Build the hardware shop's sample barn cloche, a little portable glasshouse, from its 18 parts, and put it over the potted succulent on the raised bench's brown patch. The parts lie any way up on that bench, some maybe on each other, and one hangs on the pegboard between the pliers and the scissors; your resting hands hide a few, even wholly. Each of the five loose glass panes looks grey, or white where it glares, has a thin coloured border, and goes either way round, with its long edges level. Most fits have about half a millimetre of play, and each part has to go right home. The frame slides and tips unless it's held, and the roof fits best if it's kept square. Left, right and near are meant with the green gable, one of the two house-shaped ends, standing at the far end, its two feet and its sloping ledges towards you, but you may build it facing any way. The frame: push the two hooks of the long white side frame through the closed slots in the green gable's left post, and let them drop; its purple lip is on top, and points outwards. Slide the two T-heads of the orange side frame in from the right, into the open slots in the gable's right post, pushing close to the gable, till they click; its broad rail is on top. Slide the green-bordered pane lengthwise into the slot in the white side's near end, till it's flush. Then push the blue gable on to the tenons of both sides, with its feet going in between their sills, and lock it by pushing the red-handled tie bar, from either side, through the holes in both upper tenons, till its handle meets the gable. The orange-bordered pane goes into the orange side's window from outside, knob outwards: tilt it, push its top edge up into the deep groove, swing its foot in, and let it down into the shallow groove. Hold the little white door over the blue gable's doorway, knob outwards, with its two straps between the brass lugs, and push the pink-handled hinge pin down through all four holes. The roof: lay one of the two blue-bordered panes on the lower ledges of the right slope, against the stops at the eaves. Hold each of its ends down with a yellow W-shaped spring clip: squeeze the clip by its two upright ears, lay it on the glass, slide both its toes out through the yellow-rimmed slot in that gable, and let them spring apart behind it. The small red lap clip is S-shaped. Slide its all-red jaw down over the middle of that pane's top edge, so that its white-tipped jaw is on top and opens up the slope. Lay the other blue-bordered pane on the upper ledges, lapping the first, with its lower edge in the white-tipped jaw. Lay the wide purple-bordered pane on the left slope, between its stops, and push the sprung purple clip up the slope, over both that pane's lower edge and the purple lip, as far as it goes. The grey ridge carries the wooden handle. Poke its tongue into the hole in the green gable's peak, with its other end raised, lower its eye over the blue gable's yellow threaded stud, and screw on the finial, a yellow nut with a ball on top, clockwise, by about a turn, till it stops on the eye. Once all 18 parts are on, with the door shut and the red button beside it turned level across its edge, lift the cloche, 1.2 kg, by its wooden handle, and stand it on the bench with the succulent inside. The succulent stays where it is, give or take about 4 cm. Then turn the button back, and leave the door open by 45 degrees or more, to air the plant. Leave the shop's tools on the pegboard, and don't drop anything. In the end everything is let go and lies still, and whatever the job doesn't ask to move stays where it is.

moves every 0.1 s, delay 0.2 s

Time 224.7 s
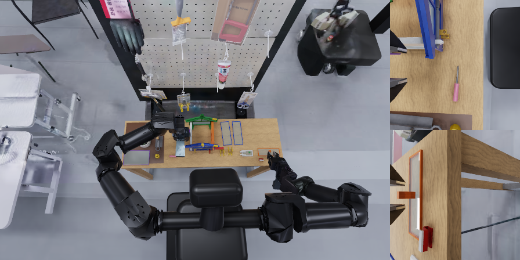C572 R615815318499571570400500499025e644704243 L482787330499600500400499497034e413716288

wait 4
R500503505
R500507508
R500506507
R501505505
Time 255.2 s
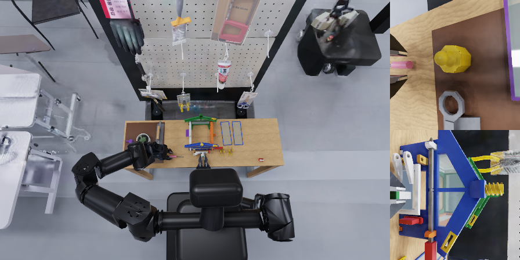C572 R511816314497526596600500503010e585764239 L464820313543590497506500600026e394716267

L503507499
L502504499
hold
L500500500500499500474
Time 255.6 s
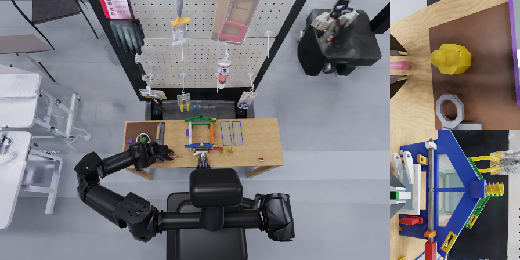C572 R511816314497526596600500503010e585764239 L465822313543590497506500600026e395717268

L500500500500499501474
L500500499500500501486
L500500500500500500490
L500500500500500500490
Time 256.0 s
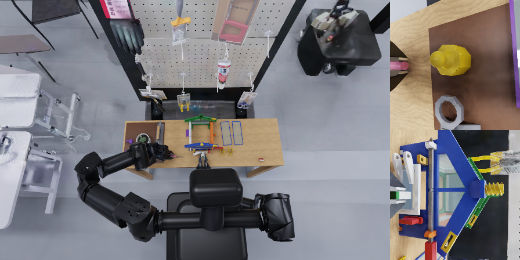C572 R511816314497526596600500503010e584764239 L465822313543590498505500600011e395717268

L500500500500500500490
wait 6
R500501502501501501491 L500486500
R500501503 L500473500
R499501504502501500491 L501464501497499498490
R499500504 L503462500494498496490
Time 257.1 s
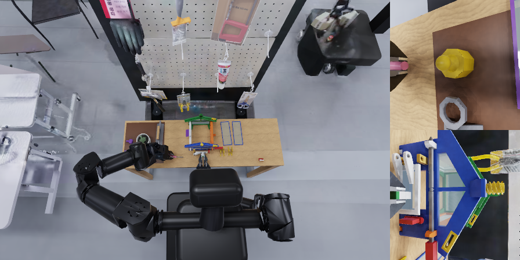C572 R511817315498525597600501502010e583765239 L465815312543590496505502600011e393714266

R500501504501501501491 L503462502495498496490
R501500503 L501477502498499497490
R500500503 L501477501497499497490
R500500504 L502469497493498496490
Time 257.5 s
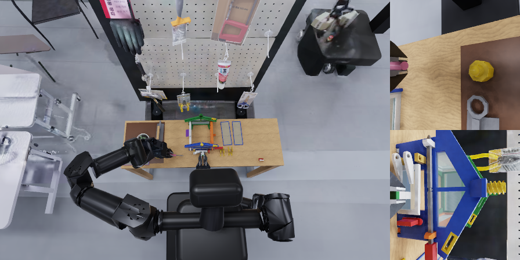C572 R511817316499524597600502501010e582765239 L466804312548588492503507600011e391709265

R500500505 L503461502494497495490
R500500503 L501475502496498497490
R500499504 L502476501494497496490e498498496
R500500506 L504468498489496494490e497498496
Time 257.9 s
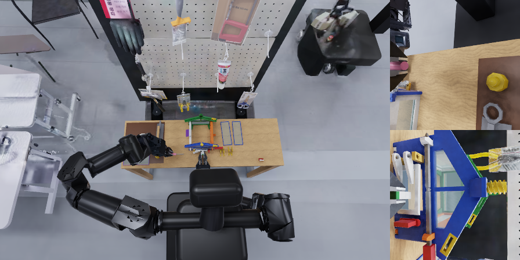C572 R511817318499524597600502501010e581765240 L467791311554583484500519598011e389705263

R500499505 L503475501493497495490
R500500502 L502483501492496495490
Re501499506 L503482499487494493490
Re502499507 L504484502486493492490
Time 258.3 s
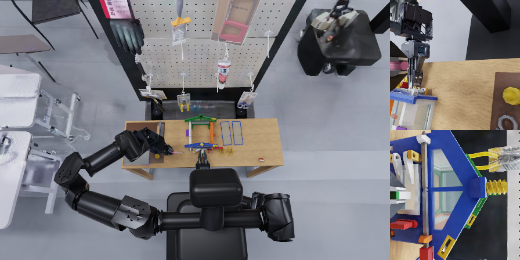C572 R511817319499524597600502500010e581765241 L469781309563574475497534594011e389705263

L505487502486493492490
L504492501486493492490
L504495500486493492490
L505497500485493492490
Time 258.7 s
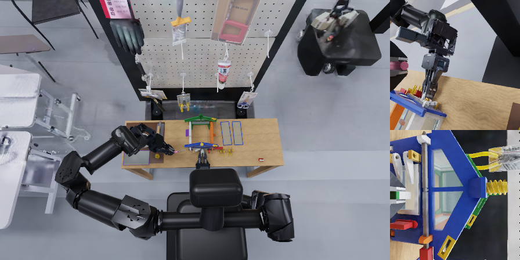C572 R511817319499524597600502501010e581765242 L471776309574560469494551586011e390706264

L505497501485493492490
L504498501485493493490
L504498500485493493490
L505497500486493492490
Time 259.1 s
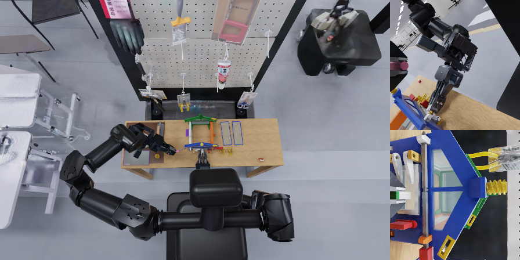C572 R511817319499524597600502501010e581765242 L474774309584543466494570572011e391709266

L504498500486493492490
L504498500485494492490
L505498500485494492490
L505498500485493492490
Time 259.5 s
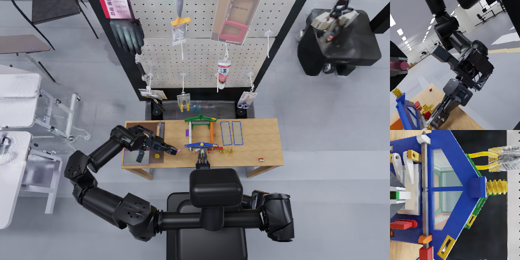C572 R511817319499524597600502501010e581765242 L477772309592521468499585552011e393713267

L504499499485493493490
L504499499485493493490
L505498499485494492490
L505499499485494492490
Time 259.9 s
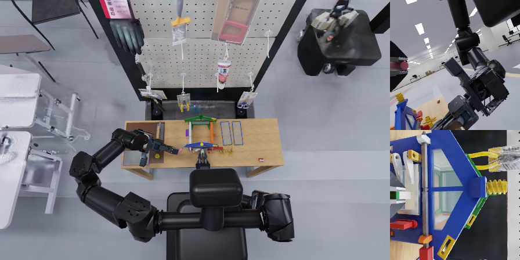C572 R511817319499524597600502501010e581765242 L479771309596505474505593535011e395716268

L505499499485493492490
L504499499485493493490
L504499499485493493490
L505500500485493493490e503514492
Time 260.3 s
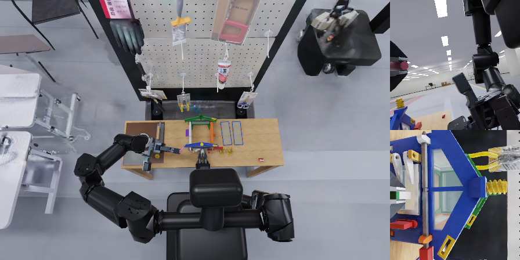C572 R511817319499524597600502501010e581765242 L481769309598487485515598515011e397721267

L505501499484493494490e503514491
L503500500491496496490
hold
hold
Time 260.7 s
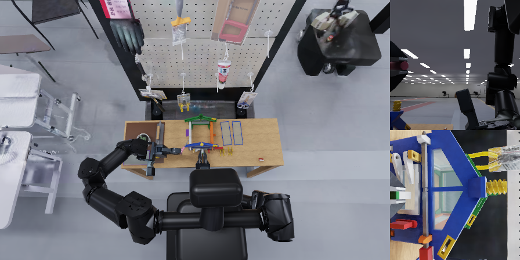C572 R511817319499524597600502501010e581765242 L483770309597477497523597498011e398725265

hold
L502499501494496498490
L504499501487493495490
L504501499484492495490
L505502499484492496490
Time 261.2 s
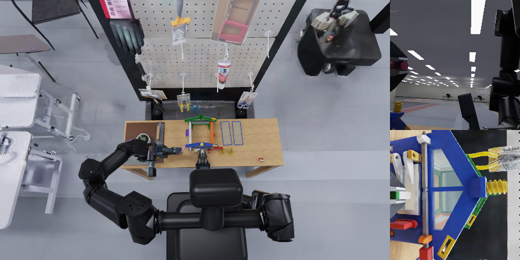C572 R511817319499524597600502501010e581765242 L484768310596472504528596491011e398726264

L505503498484492497490
L504503499484492497490
L504503499484492497490
L505504499484492498490
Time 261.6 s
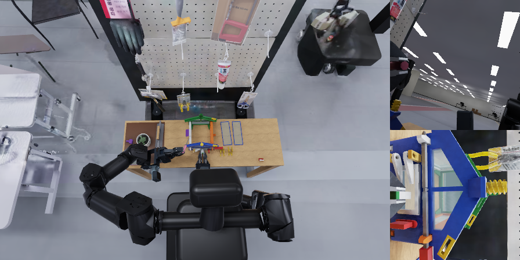C572 R511817319499524597600502501010e581765242 L486769311592469526538588471011e397728259

L505504498484492498490
L505503499484492498490
L505503499484492498490
L505503498484492498490
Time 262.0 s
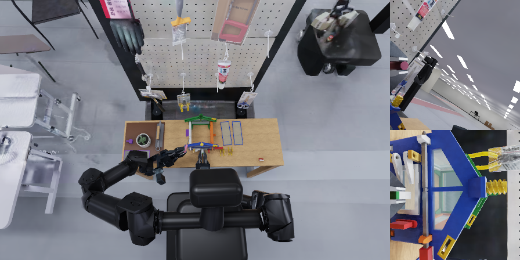C572 R511817319499524597600502501010e581765242 L488770312587473542545579458011e395728255

L505503498484492498490
L506503498484492497490
L506502498484492497490e496500486
L506503498484492498490e495499486
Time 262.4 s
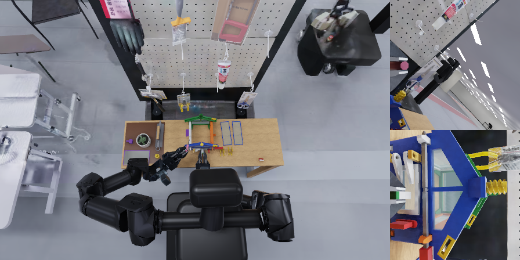C572 R511817319499524597600502501010e581765242 L490771313579481559555565448011e393728251

L505502500484492498490
L506501499484492497490
L506501498484492497490
L506502498484492498490
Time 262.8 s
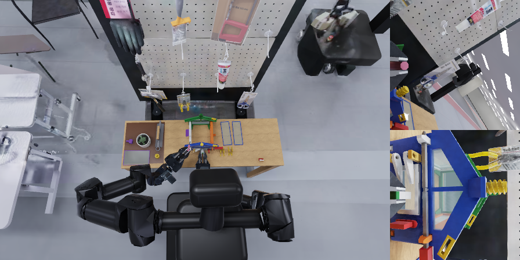C572 R511817319499524597600502501010e581765242 L492773314570494571564549441011e392727247

L506501499484492498490
L506501498484492497490
L506501499484492497490
L506501500485492498490
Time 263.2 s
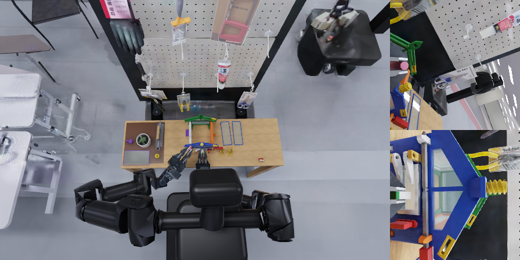C572 R511817319499524597600502501010e581765242 L494775314560510579574532440011e392727246

L507503501485492498490
L508507501484493498490
L507512503484494499490
L507515504485494500490
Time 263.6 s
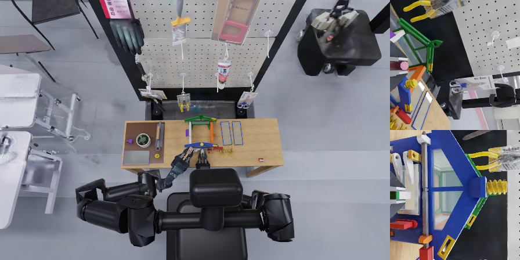C572 R511817319499524597600502501010e581765242 L496778314551528582582514444011e393728246

L506515504487494501490e509512503
L505513504489496501490e508511502
L503508502493498500490
L501506503496498500490
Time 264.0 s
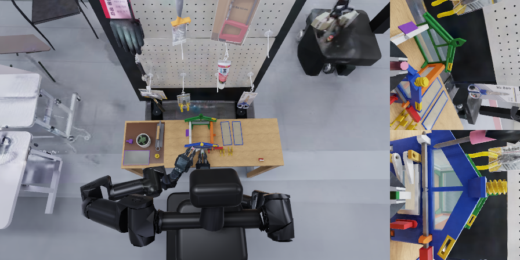C572 R511817319499524597600502501010e581765242 L498785316544545578586503449011e396732249

L501509503495498501490
Re501499505 L501505502
Re501499505 L500502504
L500504505
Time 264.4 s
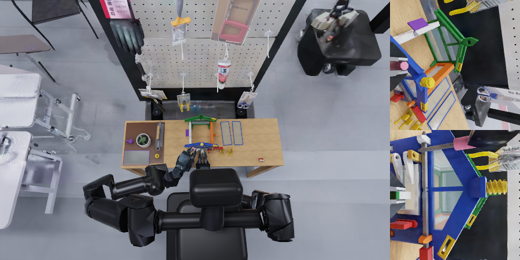C572 R511817319499524597600502500010e581765243 L499788317542550576587501451011e397734250

L500505506
L500505506499499500490
L500504505
L500501503
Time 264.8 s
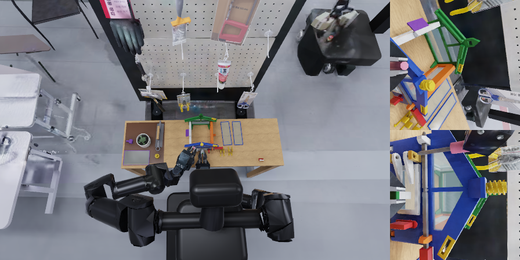C572 R511817319499524597600502501010e581765243 L499790318542550576587500452011e398735250

hold
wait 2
R501500500 L500503501
R501500499 L500505502501501500490
L500506501
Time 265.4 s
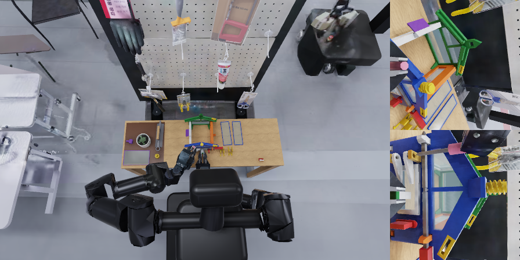C572 R511817319499524597600502501010e582765244 L499791319541551576588500452011e399735251

L500508499
L500509498
L499511498
L498514497
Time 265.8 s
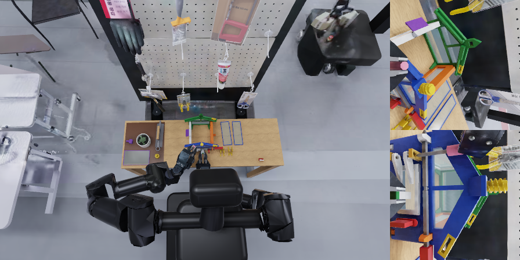C572 R511817319499524597600502501010e582765244 L499793320542549576587501451011e399736250

L499512498
L499512498
L499513499
L499512499
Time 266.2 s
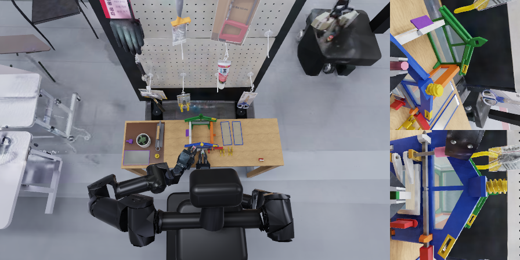C572 R511817319499524597600502501010e582765243 L499796320542549576587501451011e400737250

L499510499
L499507499
R500499501500498500491 L499507499
R500499502500497500491 L499508499
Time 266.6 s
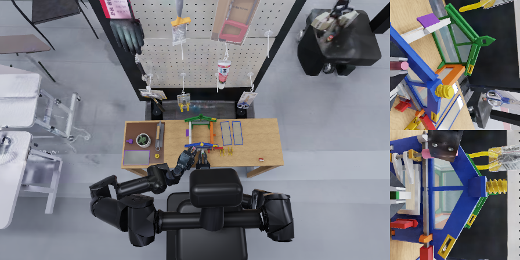C572 R511817319499524597600502501010e582764244 L499800320542549576587501451011e401739250

L498510499
L497512498
R498499500 L496512498
R498499499 L496512497
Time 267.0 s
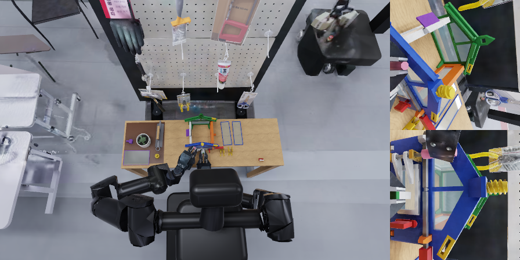C572 R512817320497524597600502502010e583764244 L500800320543548577587500451011e402740250

R498500499 L495511496
R498500499 L495511496498500502490
R498499499 L495511496498500502490
R498499499 L495511496498500502490
R498500499 L495511496498500502490
R498500500 L495511496498500502490
R498500499 L495511496498500502490
R498500499 L495511496498500502490
R498499499 L495511496498500502490
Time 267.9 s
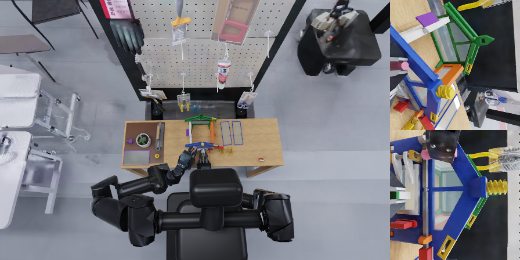C572 R512817320497524597600502503010e583764244 L500800321543547577587499451011e402740250

R498499499 L495511496498500502490
R498500499 L495511496498500503490
R498500500 L496506496498500502490
R498500500 L496501496499500501490
R498500499 L497497497
L498493497501500500490
L500489498501500498490
R502501501 L501487499501500498490
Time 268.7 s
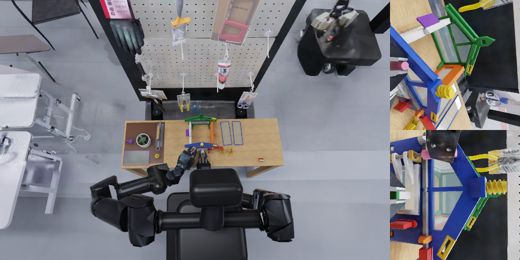C572 R511817319496524597600502504010e583764244 L499798320543547577587500451011e401739249

R502501501 L502487499502500498490
L502487499
L502487499502500498490
L502487500
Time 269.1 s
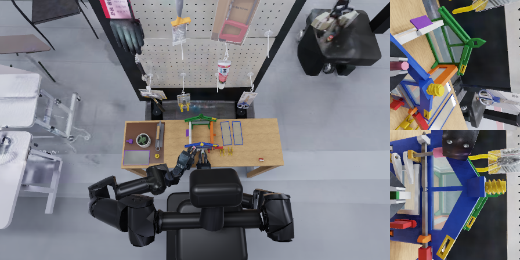C572 R511817319496524597600502503010e583764244 L499794320543545578587499452011e400738249

L501492500
L500496500
hold
hold
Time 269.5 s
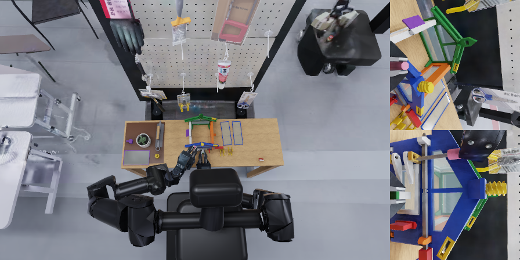C572 R511817319496524597600502503010e583764244 L500791320544543578587499451011e400737249

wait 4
L499503500
R501500501 L499506500501499500490
L499508500
L501509497
L500512497
L500516496
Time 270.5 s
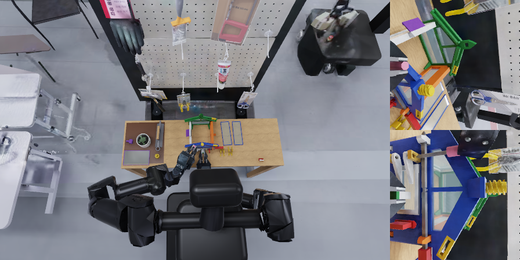C572 R512817320496524597600502503010e583764244 L499792321543541580588500452011e400738249

L499520495
L498524494497501502490
L497527492496501503490
L495529491496500503490
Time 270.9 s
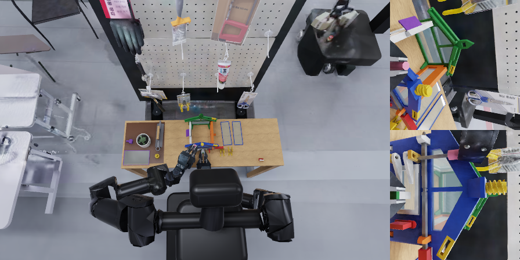C572 R512817320496524597600502503010e583764244 L501792322545538581588499452011e401739249

L495529490496500504490
L500500500500500500490
L500500500500500500490
L501497501
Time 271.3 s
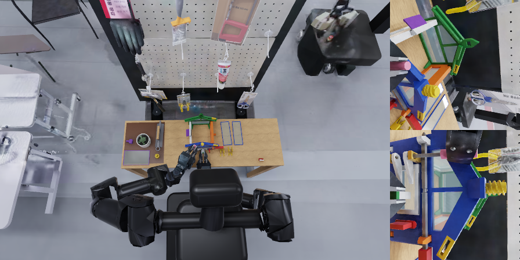C572 R512817320496524597600502503010e583764244 L500796321544540580588499452011e402740249

L500503500
hold
hold
L500498498501500499490
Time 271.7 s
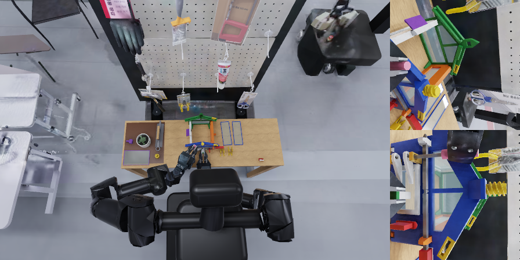C572 R512817320496524597600502503010e584764244 L500795322544539581588499452011e402740248

L500496497502500499490
L500494497503500499490
L500493496502501498490
L500497496
L500499498
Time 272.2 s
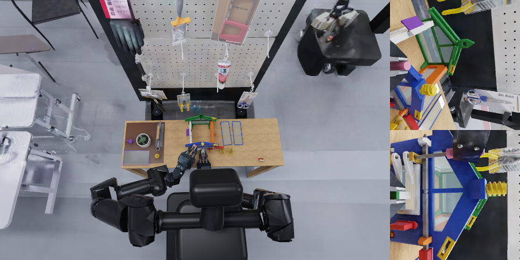C572 R512817320496524597600502503010e584764244 L500792321545536582588499452011e401740248

hold
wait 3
R501500501 L501502499501500500490
R502500503 L501504499502500500490
R502500502 L500507499
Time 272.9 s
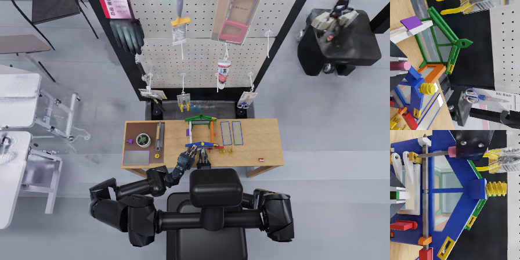C572 R512817320496524597600502503010e584764244 L500792321546535582587499452011e401739247

L500508500
L501508500
L501507499
L501509499
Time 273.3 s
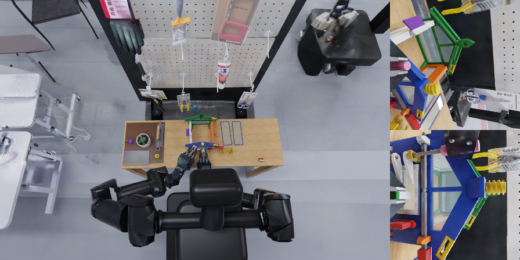C572 R512817320496524597600502503010e584764244 L500795321545534582588500452011e402741247

L501510500
L501511500
L501511499
L500511499
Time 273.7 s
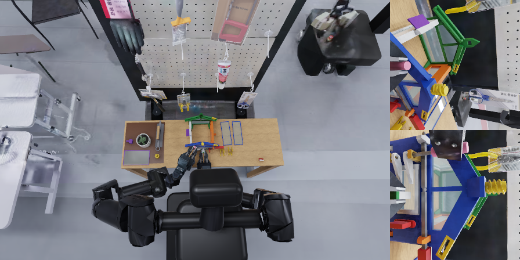C572 R512817321496524597600502503010e584764244 L500798321545534582588500452011e403742247

L501510499
L501507499
R500500501500499500491 L501506499
R500500502500497500491 L501507499
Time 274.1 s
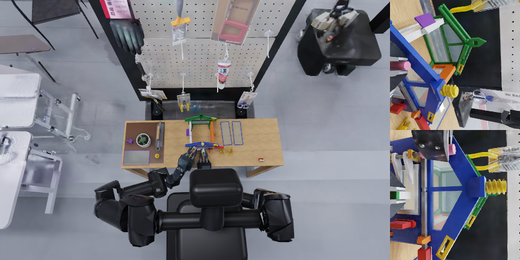C572 R512817321496524597600502503010e584764244 L500802321545534582588500452011e405743246

L501508500
L501508500
L500505499
L500503499
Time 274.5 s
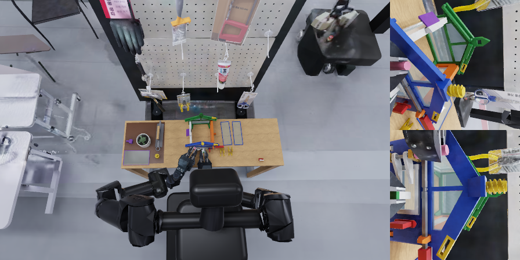C572 R512817321494524597600502506010e585764245 L500804321546534582588500452011e406744246

L500503499
L500503499
L500503499
L500503499
L500503499
L500503499
L500503499
L500503499
L500503499
L500503499
L500503499
L500502499
L501501500
R500500500500500500514 L501501500500500500514
R500500500500500500511 L500501500500500500506
R500500500500500500508
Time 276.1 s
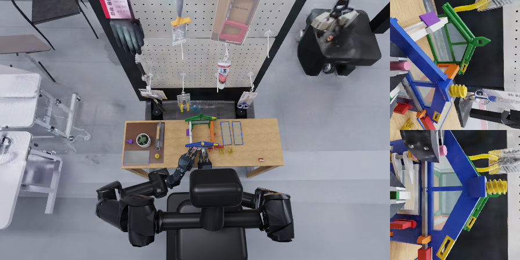C572 R512817321494524597600502506011e585764245 L500804321546534582588500452013e406745246

hold
hold
hold
hold
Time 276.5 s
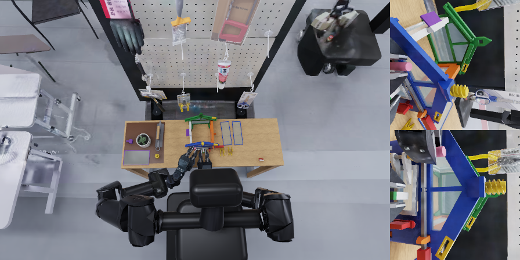C572 R512817321494524597600502506019e586764244 L500804321545534582588500452017e405744246

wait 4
R500498490 L496497492
R500495481 L491494484
R501495480498500500500 L489494483
R501494485497500500500 L491493487
R502493491496500500500 L492491492
R502494495495500500500 L492490494
